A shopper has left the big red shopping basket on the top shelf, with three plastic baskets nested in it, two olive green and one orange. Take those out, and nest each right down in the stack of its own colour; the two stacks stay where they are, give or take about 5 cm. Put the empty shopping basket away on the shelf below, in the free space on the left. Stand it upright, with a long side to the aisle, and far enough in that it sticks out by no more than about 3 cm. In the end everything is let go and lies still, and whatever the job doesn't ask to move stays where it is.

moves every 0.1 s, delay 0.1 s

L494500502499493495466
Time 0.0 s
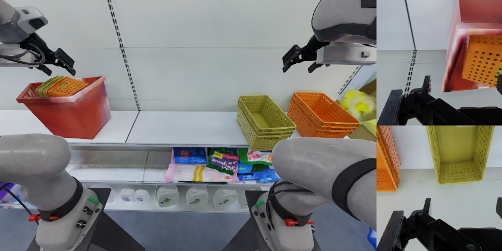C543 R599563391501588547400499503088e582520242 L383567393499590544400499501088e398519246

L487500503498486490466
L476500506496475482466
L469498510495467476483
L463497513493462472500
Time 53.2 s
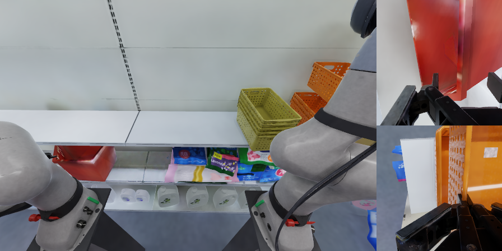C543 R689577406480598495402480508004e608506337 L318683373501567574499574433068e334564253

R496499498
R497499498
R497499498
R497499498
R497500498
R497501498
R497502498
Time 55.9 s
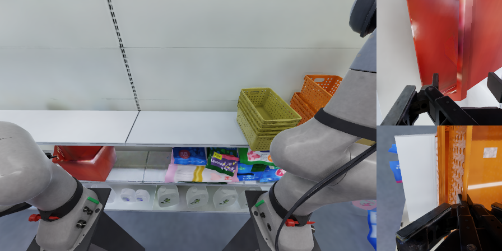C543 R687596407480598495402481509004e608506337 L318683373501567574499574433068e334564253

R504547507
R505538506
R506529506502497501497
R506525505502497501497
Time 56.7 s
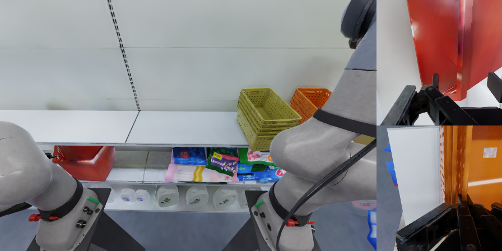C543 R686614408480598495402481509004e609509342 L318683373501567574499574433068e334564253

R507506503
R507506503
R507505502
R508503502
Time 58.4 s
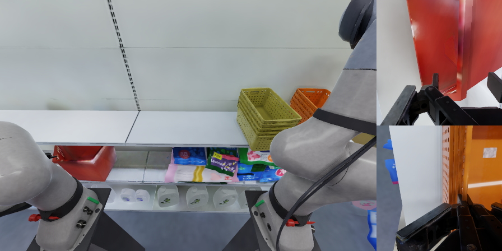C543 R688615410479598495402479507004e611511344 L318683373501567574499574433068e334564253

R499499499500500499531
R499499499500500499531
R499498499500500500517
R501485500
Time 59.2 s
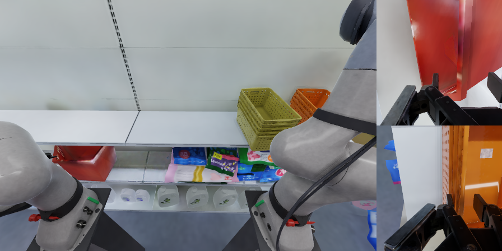C543 R689609409478597495403479508034e611511344 L318683373501567574499574433068e334564253

R509410480500500496500
R507413475499500496500
R506420474499501496500
R503446481499501497500
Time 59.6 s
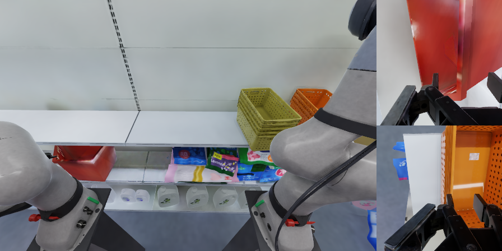C543 R692585406480598496402480506034e610507338 L318683373501567574499574433068e334564253

R502470488498502497500
R502489493498502498500
R502498495497502498500
R501499496497502498500
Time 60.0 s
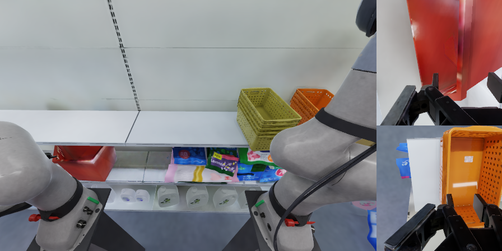C543 R692575403481598498402481505034e609505335 L318683373501567574499574433068e334564253

R501498496497502498500
R500498497498501498500
R500498499
R499498500
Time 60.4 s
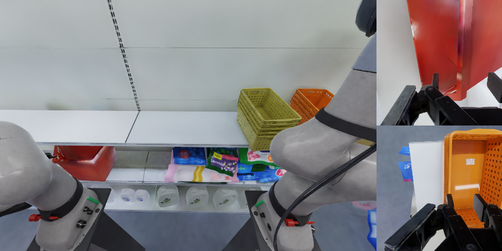C543 R693576402482598495402483507034e609505335 L318683373501567574499574433068e334564253

R500497500
R500497499
R500497499
R500497500
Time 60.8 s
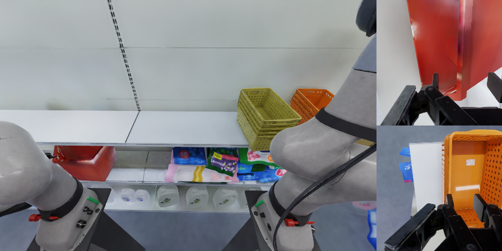C543 R693576402483598495402483507034e609505335 L318683373501567574499574433068e334564253

hold
hold
hold
R500502500
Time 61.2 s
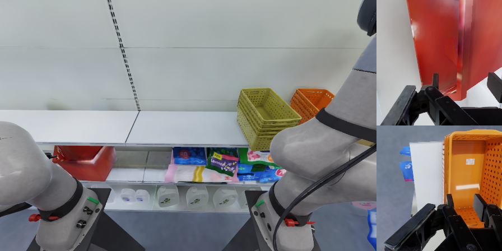C543 R693575402483598496402483507034e608505334 L318683373501567574499574433068e334564253

R500502500
R500502500
R500502500
R500502500
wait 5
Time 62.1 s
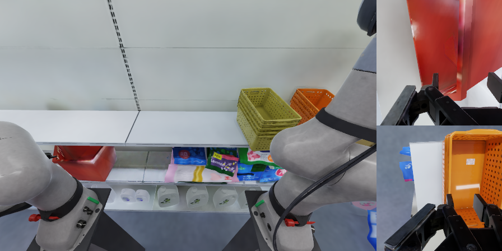C543 R693575402483598496402483507034e608505334 L318683373501567574499574433068e334564253

hold
hold
hold
hold
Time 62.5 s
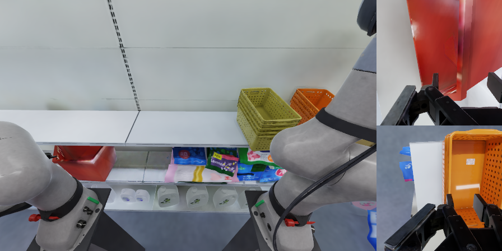C543 R693575402483598496402483507034e608505334 L318683373501567574499574433068e334564253

done
